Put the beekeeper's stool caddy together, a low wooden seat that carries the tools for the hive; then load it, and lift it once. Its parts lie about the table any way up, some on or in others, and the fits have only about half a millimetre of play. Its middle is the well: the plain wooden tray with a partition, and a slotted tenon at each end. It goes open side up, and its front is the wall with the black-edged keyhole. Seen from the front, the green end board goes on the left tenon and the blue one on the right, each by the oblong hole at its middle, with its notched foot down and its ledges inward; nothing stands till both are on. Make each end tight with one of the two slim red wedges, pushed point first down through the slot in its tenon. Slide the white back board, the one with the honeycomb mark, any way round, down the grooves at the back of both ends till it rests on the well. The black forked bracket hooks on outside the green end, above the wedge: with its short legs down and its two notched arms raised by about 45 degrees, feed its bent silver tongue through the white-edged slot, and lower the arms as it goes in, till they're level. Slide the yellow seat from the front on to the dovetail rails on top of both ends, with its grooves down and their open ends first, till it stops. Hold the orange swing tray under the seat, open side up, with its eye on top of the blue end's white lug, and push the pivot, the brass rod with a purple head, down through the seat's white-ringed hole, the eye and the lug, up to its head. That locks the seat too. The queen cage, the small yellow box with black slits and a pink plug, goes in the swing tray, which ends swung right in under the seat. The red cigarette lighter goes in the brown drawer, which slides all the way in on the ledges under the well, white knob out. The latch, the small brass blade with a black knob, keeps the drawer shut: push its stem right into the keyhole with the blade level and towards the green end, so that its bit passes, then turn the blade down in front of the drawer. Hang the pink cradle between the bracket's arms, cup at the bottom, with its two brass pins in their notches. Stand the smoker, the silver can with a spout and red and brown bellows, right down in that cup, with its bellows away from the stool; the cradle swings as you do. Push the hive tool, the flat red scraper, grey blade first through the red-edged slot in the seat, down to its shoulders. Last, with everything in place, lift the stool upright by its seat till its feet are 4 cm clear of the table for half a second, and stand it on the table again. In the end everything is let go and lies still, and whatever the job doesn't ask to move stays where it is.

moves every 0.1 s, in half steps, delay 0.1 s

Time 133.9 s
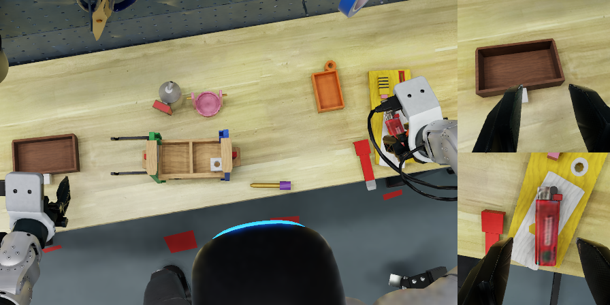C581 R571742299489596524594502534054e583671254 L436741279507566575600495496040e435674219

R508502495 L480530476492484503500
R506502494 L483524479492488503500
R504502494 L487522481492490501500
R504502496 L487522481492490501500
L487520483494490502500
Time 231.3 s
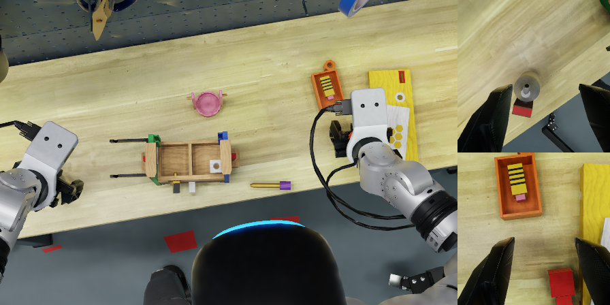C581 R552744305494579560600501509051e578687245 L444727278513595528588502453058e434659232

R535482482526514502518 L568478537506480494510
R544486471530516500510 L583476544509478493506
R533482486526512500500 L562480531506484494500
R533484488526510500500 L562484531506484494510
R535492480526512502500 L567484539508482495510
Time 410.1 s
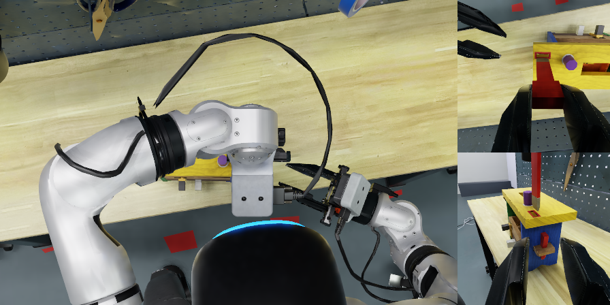C581 R523723279407500537537500593026e572695236 L508707284500600501400500499024e468650268

L498516496
L498516498e504498500
L498518498e504500500
L498524496
L500516500
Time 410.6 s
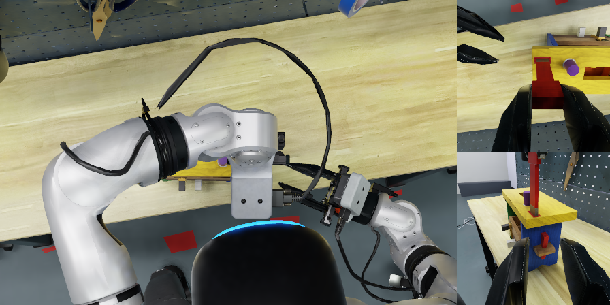C581 R523723279407500537537500593026e572695236 L508710283499600501400499499024e468651269

L500516498
L500518498
L500520498
L500520498
L500520500
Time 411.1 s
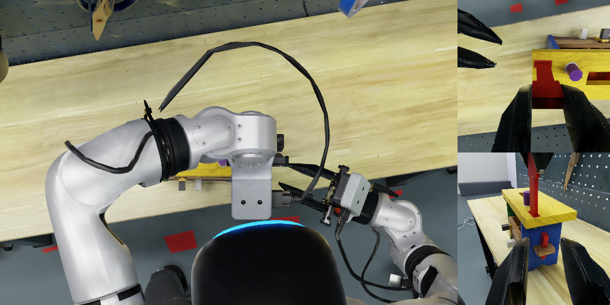C581 R523723279407500537537500593026e572695236 L508713283499600501400499499024e469652269

L500520500
L500520498
L500520498
L500520498
L500520498
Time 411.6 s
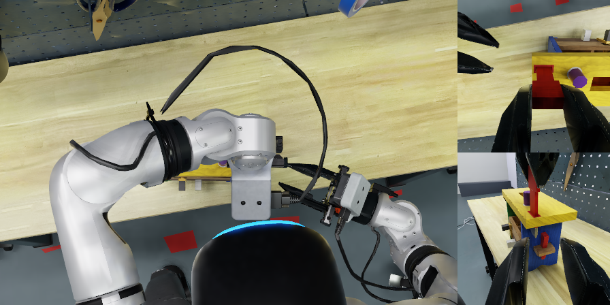C581 R523723279407500537537500593026e572695236 L508716283499600501400499499024e469654269

L500520498
L500520498
L500520498
L500520498
L500518498
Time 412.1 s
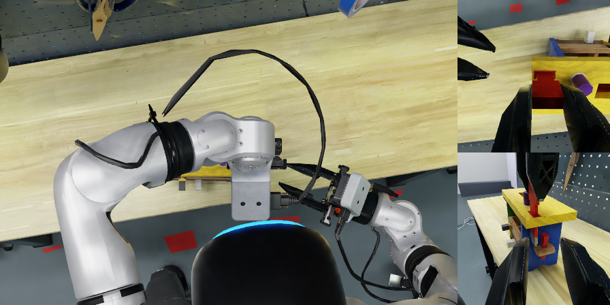C581 R523723279407500537537500593026e572695236 L508720283499600501400499499024e470656269

L500518498
L500520498
L500516498
L500510498
L500506496
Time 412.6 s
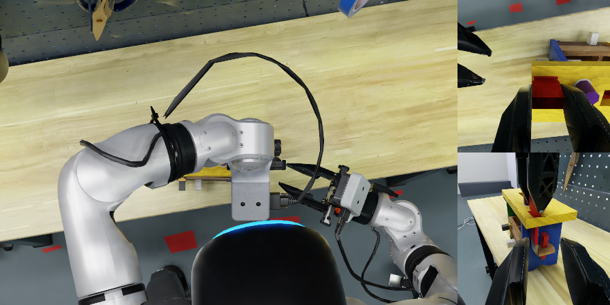C581 R523723279407500537537500593026e572695236 L508722284499600501400499499024e470658269

L500506496
L500506496
L500504496
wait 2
L500502498498500500514
L500502498498500500509
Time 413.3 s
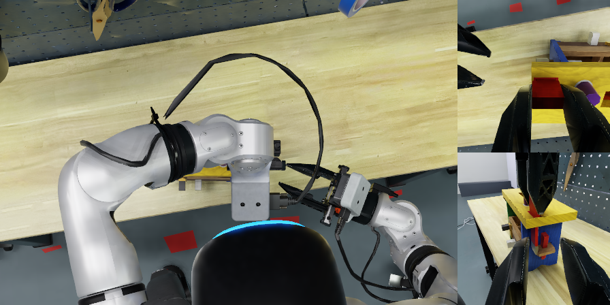C581 R523723279407500537537500593026e572695236 L508723284500600501400500499024e470658269

L500502498498500500507
hold
hold
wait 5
L498478500
L498458500
